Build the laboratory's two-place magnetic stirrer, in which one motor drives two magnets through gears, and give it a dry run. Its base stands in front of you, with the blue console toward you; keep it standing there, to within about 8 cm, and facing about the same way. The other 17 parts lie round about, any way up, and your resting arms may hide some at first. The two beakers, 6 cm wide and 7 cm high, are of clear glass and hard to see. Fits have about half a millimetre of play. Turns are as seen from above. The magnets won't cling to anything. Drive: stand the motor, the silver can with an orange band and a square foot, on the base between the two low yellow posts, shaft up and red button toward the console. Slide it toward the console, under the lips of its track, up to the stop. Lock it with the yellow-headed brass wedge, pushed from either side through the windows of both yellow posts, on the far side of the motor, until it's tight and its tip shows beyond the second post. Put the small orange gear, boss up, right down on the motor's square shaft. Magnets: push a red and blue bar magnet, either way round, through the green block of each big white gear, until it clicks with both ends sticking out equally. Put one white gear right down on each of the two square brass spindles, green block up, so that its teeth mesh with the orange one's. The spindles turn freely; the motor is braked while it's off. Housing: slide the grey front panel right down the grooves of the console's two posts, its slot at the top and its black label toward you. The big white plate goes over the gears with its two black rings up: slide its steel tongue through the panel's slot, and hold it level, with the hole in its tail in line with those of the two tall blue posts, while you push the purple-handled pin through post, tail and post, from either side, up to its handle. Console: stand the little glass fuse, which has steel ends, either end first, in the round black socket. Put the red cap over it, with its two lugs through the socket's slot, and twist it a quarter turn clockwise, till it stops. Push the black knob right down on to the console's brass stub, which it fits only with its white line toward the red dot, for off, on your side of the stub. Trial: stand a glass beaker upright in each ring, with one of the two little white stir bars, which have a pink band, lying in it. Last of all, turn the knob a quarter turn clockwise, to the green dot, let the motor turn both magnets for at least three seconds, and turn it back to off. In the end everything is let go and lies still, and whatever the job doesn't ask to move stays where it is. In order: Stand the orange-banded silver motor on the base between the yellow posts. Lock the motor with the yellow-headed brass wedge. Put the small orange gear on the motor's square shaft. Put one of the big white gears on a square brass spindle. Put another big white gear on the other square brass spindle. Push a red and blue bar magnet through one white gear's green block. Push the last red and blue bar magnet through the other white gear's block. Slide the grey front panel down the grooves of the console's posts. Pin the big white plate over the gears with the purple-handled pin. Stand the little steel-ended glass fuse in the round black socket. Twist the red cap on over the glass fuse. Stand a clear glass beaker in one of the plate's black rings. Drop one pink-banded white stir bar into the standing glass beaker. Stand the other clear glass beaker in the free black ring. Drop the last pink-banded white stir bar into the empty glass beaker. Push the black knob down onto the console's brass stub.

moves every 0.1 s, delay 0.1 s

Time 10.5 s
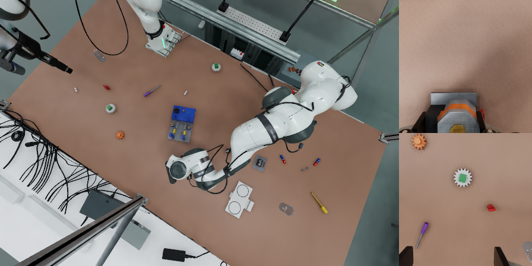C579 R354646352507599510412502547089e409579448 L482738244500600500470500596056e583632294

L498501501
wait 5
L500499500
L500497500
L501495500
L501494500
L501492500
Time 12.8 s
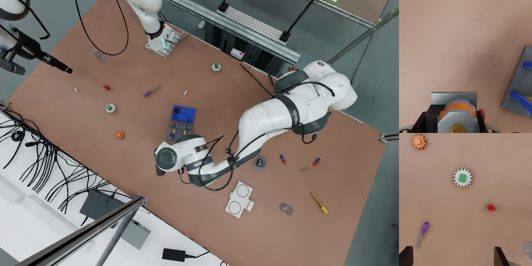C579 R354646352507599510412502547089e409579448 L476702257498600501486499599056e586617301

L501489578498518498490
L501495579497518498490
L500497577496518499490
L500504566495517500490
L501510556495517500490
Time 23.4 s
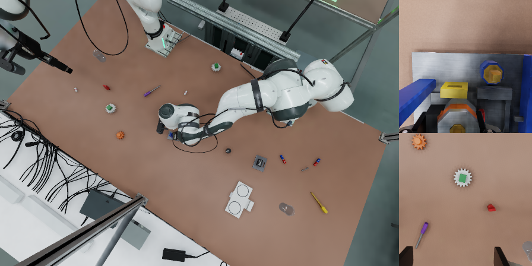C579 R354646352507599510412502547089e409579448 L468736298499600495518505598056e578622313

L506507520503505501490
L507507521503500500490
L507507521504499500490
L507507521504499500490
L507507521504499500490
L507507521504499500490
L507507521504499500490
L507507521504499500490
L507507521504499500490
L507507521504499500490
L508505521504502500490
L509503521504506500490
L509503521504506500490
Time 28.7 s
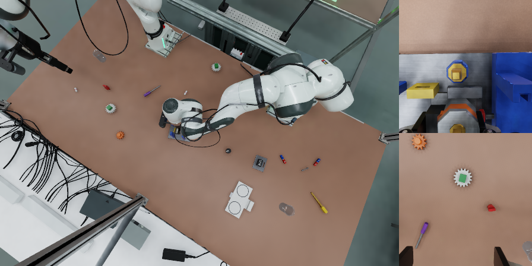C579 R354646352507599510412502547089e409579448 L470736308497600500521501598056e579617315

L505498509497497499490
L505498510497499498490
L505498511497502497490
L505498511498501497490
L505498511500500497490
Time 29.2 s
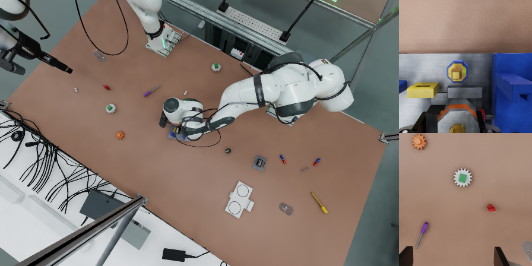C579 R354646352507599510412502547089e409579448 L470736309497600499520502598056e580617315

L505498510
L505498510
L505498510
L505498510
L505498510
L505498510
L505498510
L505498510
L504499508500500498490
L503499505
L501500502500500500490
L501500501
L501500501500500500514
L501500501500500500512
L501500501500500500512
L501500501500500500508
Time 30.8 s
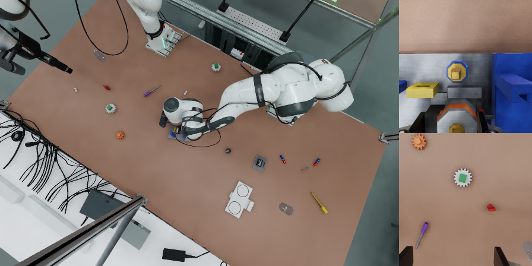C579 R354646352507599510412502547089e409579448 L471736309497600499520502598064e580617315

L500499497
L499498495
L499498495
L499498496
L499498496
L499498498
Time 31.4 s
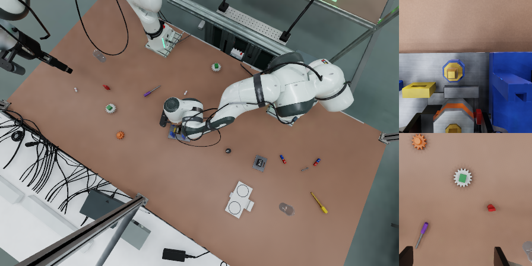C579 R354646352507599510412502547089e409579448 L471736309497600499520501598068e580617315

L499499499
hold
hold
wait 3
L500488499
L500476499
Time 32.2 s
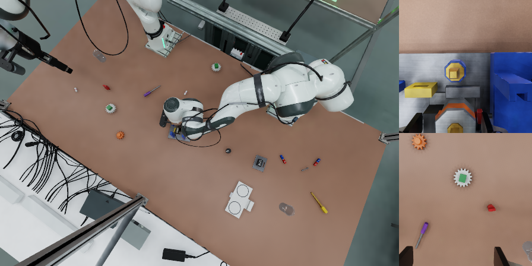C579 R354646352507599510412502547089e409579448 L471736309496600499520502598068e580616315

L501460499
L504449500
L506445496
L508445493
L513458475502502498500
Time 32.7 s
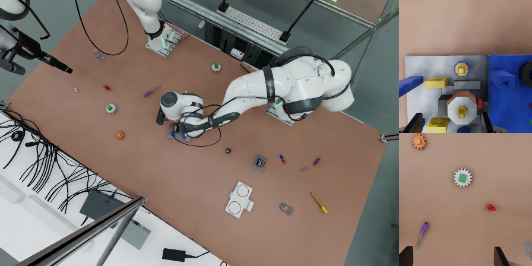C579 R354646352507599510412502547089e409579448 L470721308495600497520504598068e584610315

L517471459503504497500
L522486440504506497500
L525496428505507497500
L528501424506508497500
L529502424506509497500
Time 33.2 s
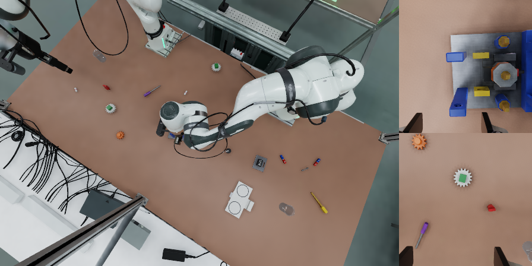C579 R354646352507599510412502547089e409579448 L477710286498600495524506597068e590605310

L530502427506509498500
L530502430507509498500
L532502431507509499467
L533503431507509499467
L536504431507508499468
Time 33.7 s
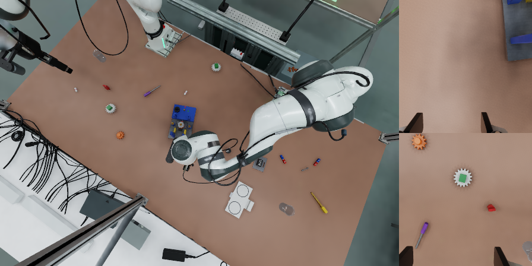C579 R354646352507599510412502547089e409579448 L492710253501600496533503594060e596605299

L537505432507508500483
L539506434507509500500
L541507436507509501500
L544507438508509501500
L546506439508509501500
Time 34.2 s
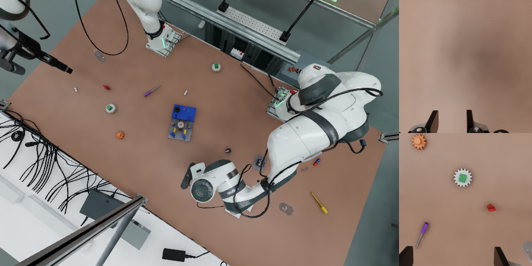C579 R354646352507599510412502547089e409579448 L511709224504600499541500591035e603606290

L549506441508509502500
L550506443507508502500
L553506446507508503500
L555506448507509503500
L557506451508509503500
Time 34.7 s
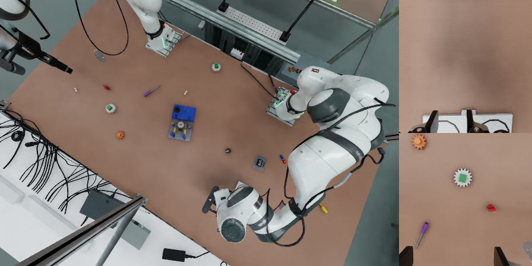C579 R354646352507599510412502547089e409579448 L535709200506600502549496587035e612608281

L559506452508509504500
L561506455507509504500
L562506457507509505500
L565506461507509505500
L566506463507509506500
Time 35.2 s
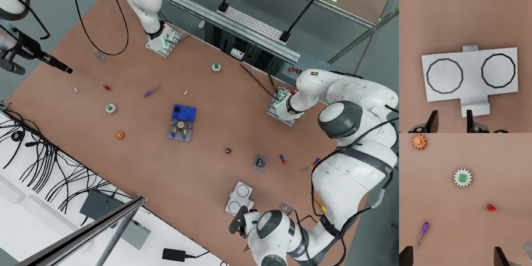C579 R354646352507599510412502547089e409579448 L564709181506600506557492582035e623610275

L568506466506509506500
L569506468506509506500
L570506472506508507500
L570506475506508507500
L572506478506509508500
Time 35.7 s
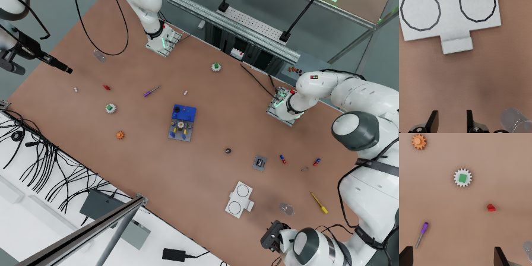C579 R354646352507599510412502547089e409579448 L596709168505599510564489576035e635611270

L573506481505509508500
L573506485505509508500
L574506488504509508500
L574505493504509508500
L574505496504509509500
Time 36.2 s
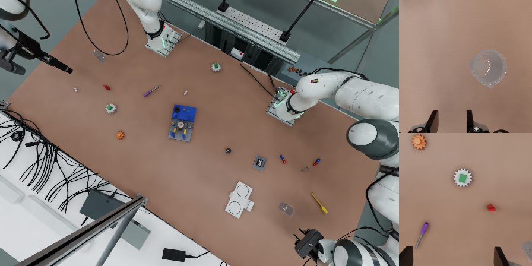C579 R354646352507599510412502547089e409579448 L630710162502599514571489569035e648612268

L575505501503509509500
L575505503503509510500
L575505509503509510500
L574505514502508510500
L571507520502508510500
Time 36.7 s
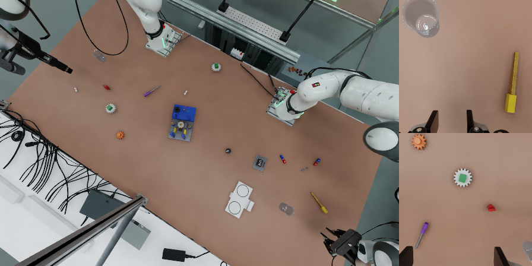C579 R354646352507599510412502547089e409579448 L665710163499599517577490563035e662612269

L568508526501509510500
L556520530501509510500
L545531532501508509500
L525538525500507508500e527501510
L510541519499506507500e524505507
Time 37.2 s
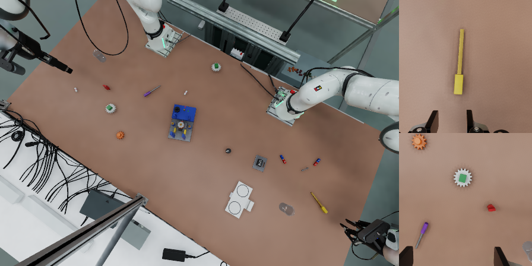C579 R354646352507599510412502547089e409579448 L693715173493598520583495556035e674612273

L498530509498505506500
L495519503498504504500
L495510499499504503500
L495505497499504502500
L497505496499504501500
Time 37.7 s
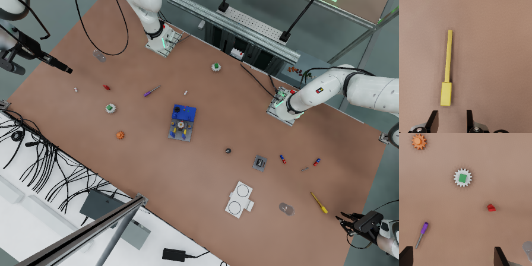C579 R354646352507599510412502547089e409579448 L695723177489598519584499555035e679612275

L498505497499503501500
L499505497
L499505498
L499504498
L499503499
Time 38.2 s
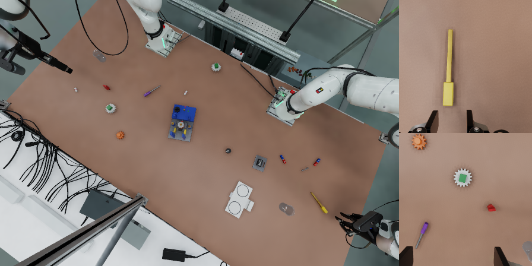C579 R354646352507599510412502547089e409579448 L694724177489598519585499552035e679612275

hold
hold
hold
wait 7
L491504510495500497487
L483510520490501494487
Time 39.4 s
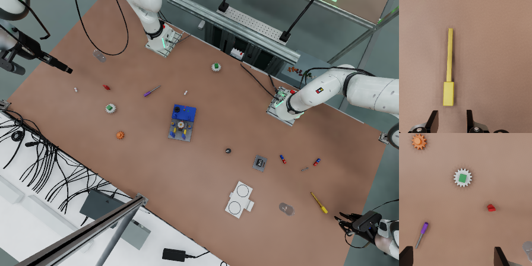C579 R354646352507599510412502547089e409579448 L694724176489598518585500552035e679612275

L477513532489501492487
L475514546489500491500e491451538
L478512551490499490500e492454538
L482510548490499491500
L488506541493499494500
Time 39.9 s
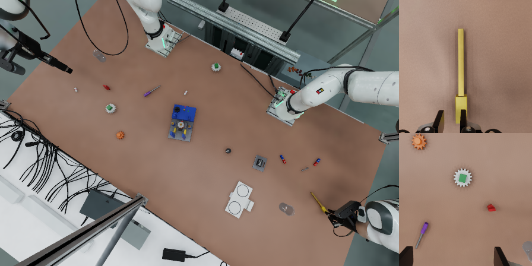C579 R354646352507599510412502547089e409579448 L686732180497600502587502550022e677603281

L493507531496499495500
L498507523498498496500
L501508516499498497500
L503506512499498497500
L505506510500498497500
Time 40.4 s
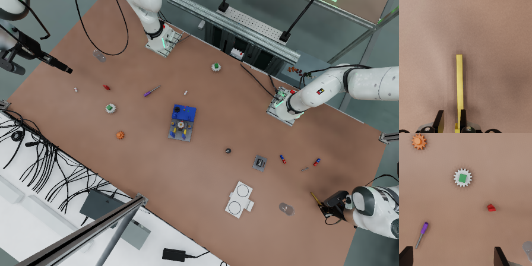C579 R354646352507599510412502547089e409579448 L682737187500600497587502549022e676599285

L505507509500497498500
L505506507500497498500e505501502
L504508506500497498500e506502501
L503509505
L501510505
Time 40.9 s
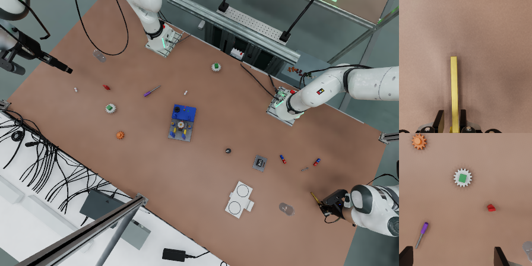C579 R354646352507599510412502547089e409579448 L683738189502600497587500549022e676599285

L500509504
L501508504
L501507503
L502506503
L502506503
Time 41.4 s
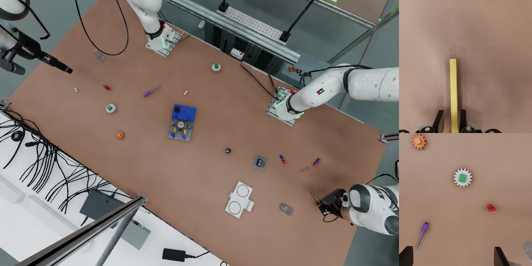C579 R354646352507599510412502547089e409579448 L683740189502600497587500549022e677600284

L502505503
L502505503
L502504503
L502504503
L501504503
L500503503
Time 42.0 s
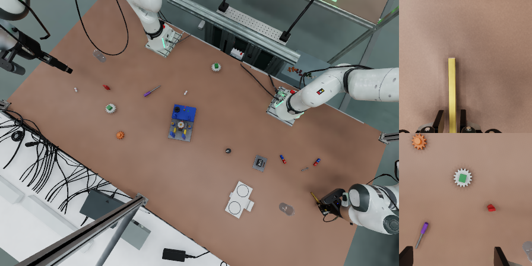C579 R354646352507599510412502547089e409579448 L684741189502600497586500550022e677600284

L499501502
L498499501
L499499500
hold
hold
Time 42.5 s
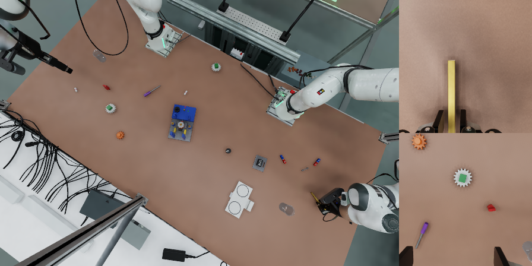C579 R354646352507599510412502547089e409579448 L683741189502600496586500551022e678601284

hold
L500499501500500500478
L500499501500500500478
L500499501500500500479
L500499501500500500492
L500499501500500500492
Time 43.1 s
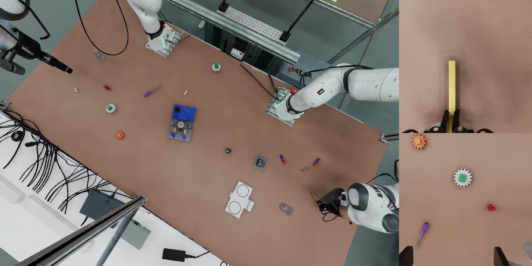C579 R354646352507599510412502547089e409579448 L683741189502600496586500551008e678601284

L500499501500500500492
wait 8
R519500492495501496460 L500487501
R538500484489502492460 L500474501
R562500475483504486460 L498455500500498500492
R578500474481505483464 L496440500500496501492
R588499476481506480478 L488425500501490502492
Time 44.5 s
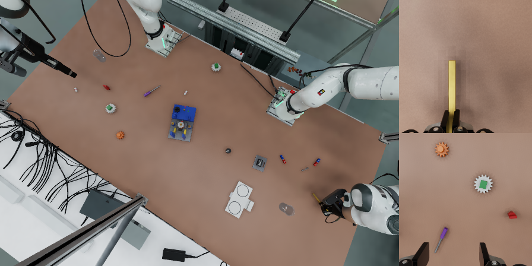C579 R364646344517598498414516548054e410578450 L683736188502600495585501552008e677598287

R591499477482506478489 L481416499501486504492
R591500478485506475500 L475411498501482505492
R589501477487506473500 L471409496501479506492
R588501476489504471500 L470408494501478507492
R586502475491503470500 L469408491501478508492
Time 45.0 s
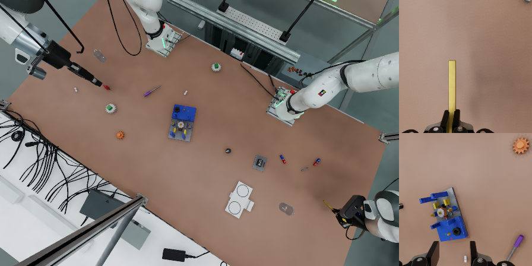C579 R398644332548585477429553546038e415576456 L677706187499600495573504568008e668586298

R586501474493501469500 L467410489501478508492
R584502471495500468500 L464411488502478509492
R582505468498498468500 L453421486502478509492
R581508466501497467500 L443430484503478510492
R572518469503495468500 L426451483503478510492
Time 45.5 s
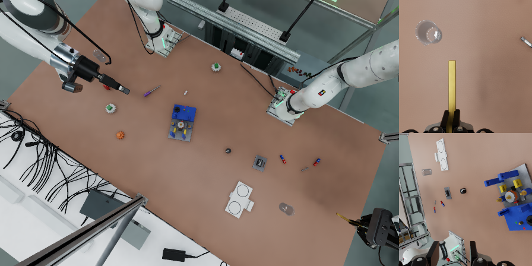C579 R432643321578555471459580543038e415577451 L665674185495600496550506586008e659581306

R564525473504493470500 L414468483504478510492
R550525477503494478500 L406483486505479511492
R540522479501496485500 L402492488506479511492
R532513483500497492500 L402496490507479511492
R529505487499498495500 L402497492508479511492
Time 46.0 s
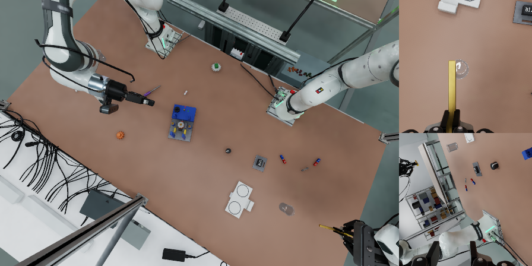C579 R454653313592531478482587546038e412583437 L635665183491600498522504597008e653581304

R520498491498500498500 L402497496508479511492
R511497493 L403496500509479511492
R505497494 L403495506510479510492
R502498495 L404494511510479509492
R502498495 L404494515511479509492
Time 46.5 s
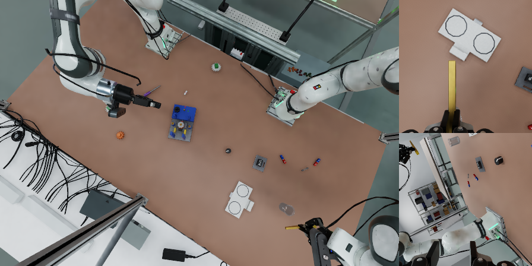C579 R459654312594529479483587546038e412584433 L601666187486599502493497600008e648583299

R502498495 L404494519512479508492
R502499496 L406494524513479508492e477513481
R502499498 L407494527513479507492e475514482
R502500499 L410495531513480506492
L412495534514480505492
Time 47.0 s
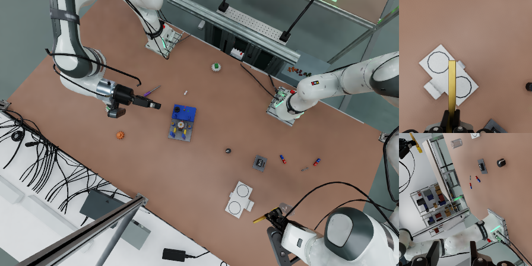C579 R459653311593528478484588545038e412584433 L568665198481598508466486593008e641585296

L414495538515480504492
L416495541515480503492
L417495544515480502492
L418495548516480502492
L420495552516480501492
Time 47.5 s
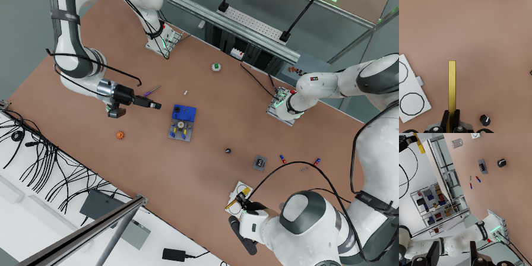C579 R460653311593528478484588545038e412584433 L539665215479597515442476577008e632588294

L422495555517480500492
L425495558517480499492
L426495561517480499492
L429495563517481498492
L431495566517481497492
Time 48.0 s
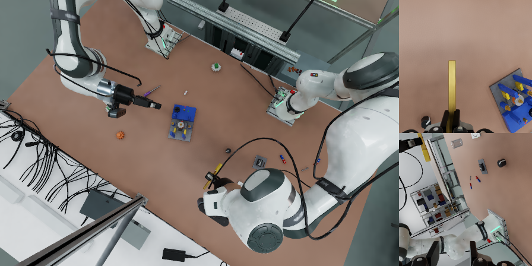C579 R460653311593528478484588545038e412584433 L514665238479595523422469554008e623590295

L434494569517481496492
L436494571517481495492
L439494574517482494492
L441494575518482493492
L444495577518482492492
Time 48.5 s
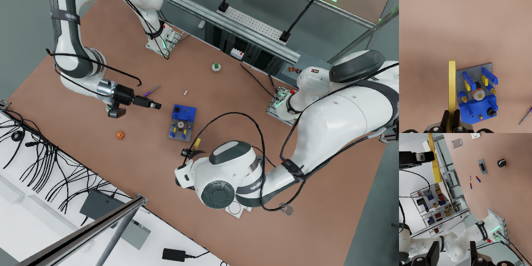C579 R460653311593528478484588545038e412584433 L493665266481593531408472527008e613593298

L446495578517482491492e460523508
L451496572516484491492e462523509
L456496565514485491492
L468496542511490495492
L479496521509495498492
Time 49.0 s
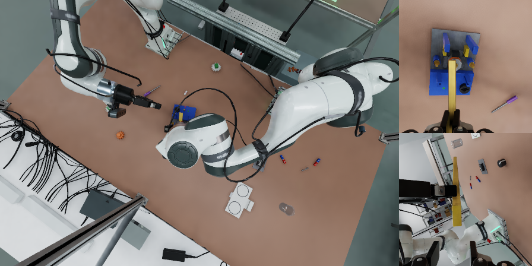C579 R460653311593528478484588545038e412584433 L478665294485591539402482502008e603597302

L487496506507498500492
L491495499506499501492
L491495501506500501492
L491495504506500501492
L490497504504500501492
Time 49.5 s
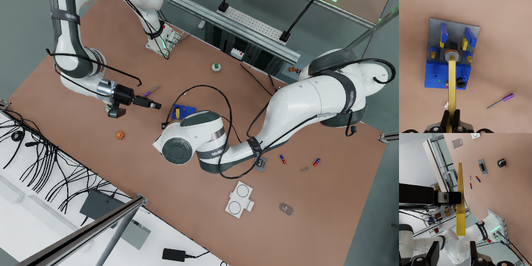C579 R460653311593528478484588545038e412584433 L476665296485590542401484498008e600599302

L491498503503501501492
L494498502
L497497500
L499497498
L501498498
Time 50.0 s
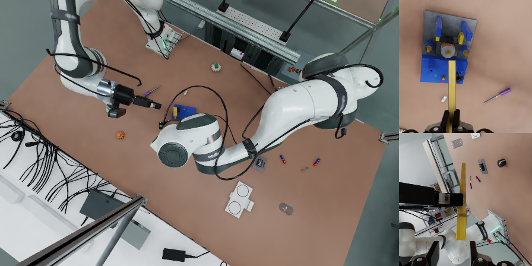C579 R460653311593528478484588545038e412584433 L473664298485588545401484498008e598602302

L502499499
L502500500
L502501500
L502501500
L502501500
L502501500
L502501500
L502501500
L502501500
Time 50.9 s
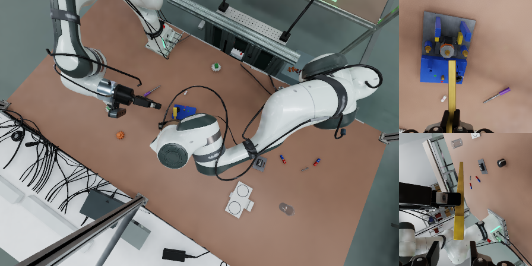C579 R460653311593528478484588545038e412584433 L473664297485588545401484498008e598602302

L502501500
L502500500
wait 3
R509503499
R518507497501500499500
R527510496
R533512494502500500500
R527510495
